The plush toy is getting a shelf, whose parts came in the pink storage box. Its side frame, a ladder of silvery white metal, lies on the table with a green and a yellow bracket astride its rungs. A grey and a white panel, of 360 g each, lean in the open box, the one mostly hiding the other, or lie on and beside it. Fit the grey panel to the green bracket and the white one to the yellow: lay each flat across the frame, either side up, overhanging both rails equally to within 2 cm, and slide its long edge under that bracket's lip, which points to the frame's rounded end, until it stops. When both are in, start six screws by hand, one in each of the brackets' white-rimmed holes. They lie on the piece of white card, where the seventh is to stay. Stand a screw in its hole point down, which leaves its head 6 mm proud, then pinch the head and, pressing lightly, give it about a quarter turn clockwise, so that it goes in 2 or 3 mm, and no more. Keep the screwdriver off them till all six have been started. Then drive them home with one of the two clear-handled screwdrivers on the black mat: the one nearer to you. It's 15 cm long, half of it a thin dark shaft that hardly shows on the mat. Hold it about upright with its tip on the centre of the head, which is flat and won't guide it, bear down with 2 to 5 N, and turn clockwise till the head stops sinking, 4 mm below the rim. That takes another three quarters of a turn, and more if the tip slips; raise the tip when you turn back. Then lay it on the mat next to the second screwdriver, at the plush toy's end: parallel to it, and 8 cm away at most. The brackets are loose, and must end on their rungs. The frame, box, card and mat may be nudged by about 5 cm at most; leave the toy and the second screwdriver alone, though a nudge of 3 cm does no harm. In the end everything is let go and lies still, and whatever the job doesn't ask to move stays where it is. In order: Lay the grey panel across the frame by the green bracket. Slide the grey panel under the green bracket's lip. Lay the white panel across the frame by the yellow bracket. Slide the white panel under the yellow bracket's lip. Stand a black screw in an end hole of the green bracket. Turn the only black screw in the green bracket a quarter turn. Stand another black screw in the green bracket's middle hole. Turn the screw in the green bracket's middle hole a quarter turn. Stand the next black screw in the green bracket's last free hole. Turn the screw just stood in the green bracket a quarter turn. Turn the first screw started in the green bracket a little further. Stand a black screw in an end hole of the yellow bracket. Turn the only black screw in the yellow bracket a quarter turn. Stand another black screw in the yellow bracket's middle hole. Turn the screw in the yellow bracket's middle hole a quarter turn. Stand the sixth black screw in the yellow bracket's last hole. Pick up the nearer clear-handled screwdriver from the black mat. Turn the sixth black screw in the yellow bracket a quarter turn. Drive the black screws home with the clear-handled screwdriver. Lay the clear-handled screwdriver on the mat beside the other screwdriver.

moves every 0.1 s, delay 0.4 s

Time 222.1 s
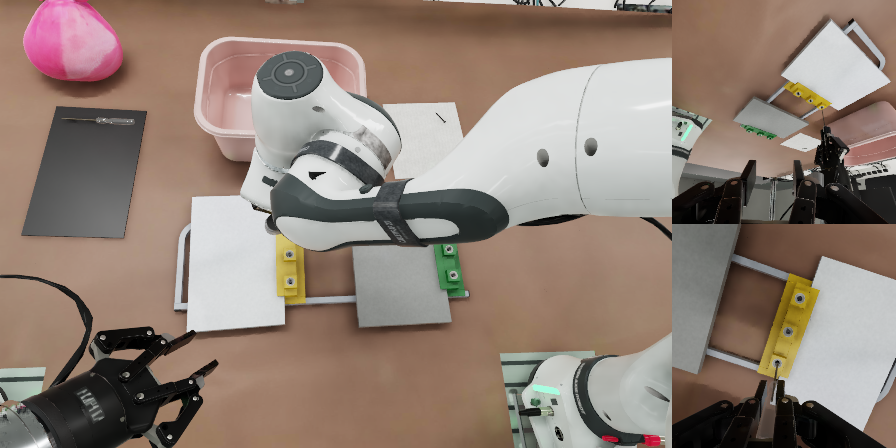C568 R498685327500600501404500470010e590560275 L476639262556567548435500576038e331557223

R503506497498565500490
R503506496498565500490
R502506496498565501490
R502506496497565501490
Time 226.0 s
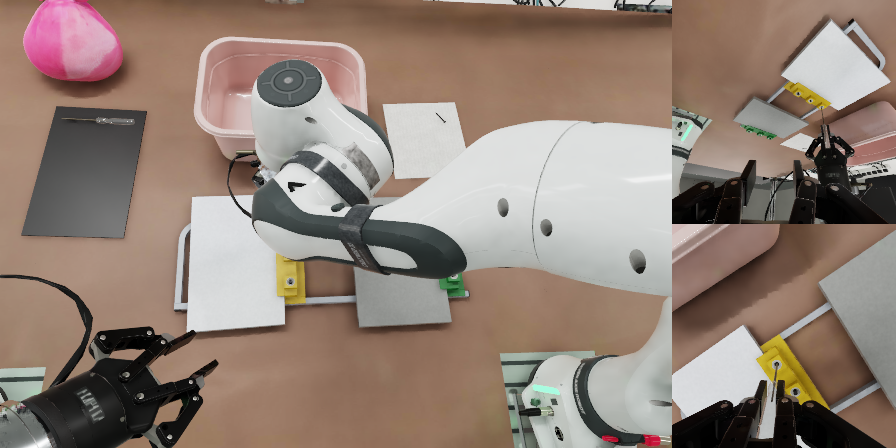C568 R499687326499600500581501441010e582562262 L476639262556567548435500576038e331557223

R498506499499552499490e491507492
R499506498498533500490
R499506498498518500490
R499506498498508500490
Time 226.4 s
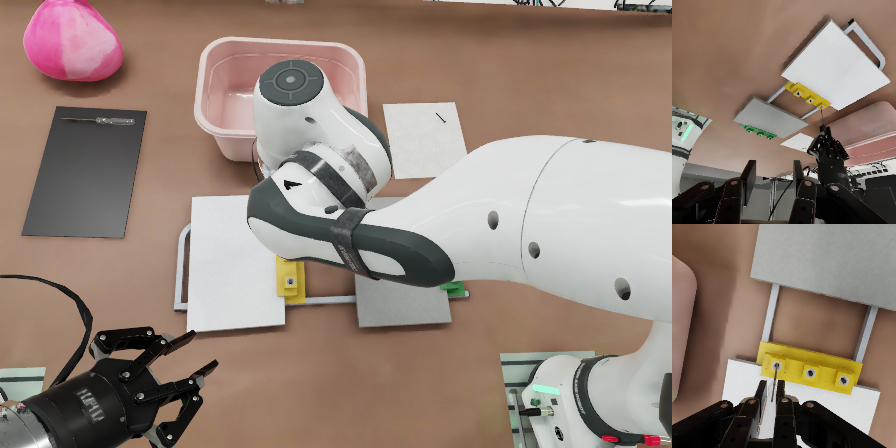C568 R499687326499600501519501402010e581563259 L476639262556567548435500576038e331557223

R499506498498504500490
R499505498498503500490
R499505498
R499505498
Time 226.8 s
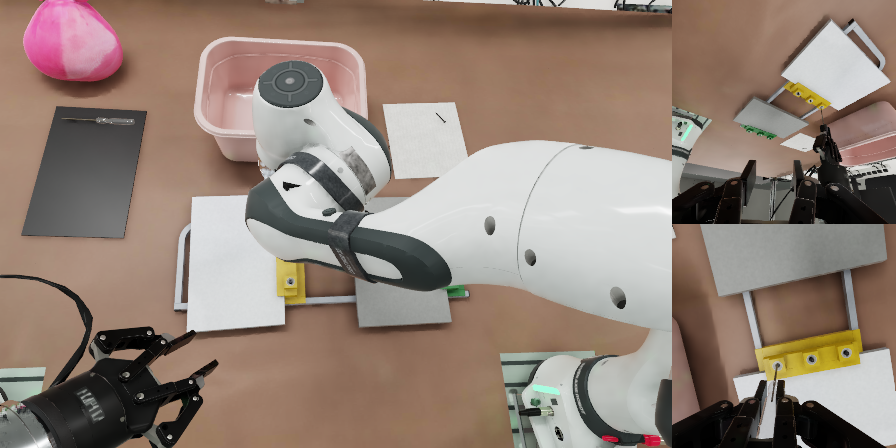C568 R498687326499600502485502401010e580563258 L476639262556567548435500576038e331557223

R499505498
R499505498
R499505498
R499505498
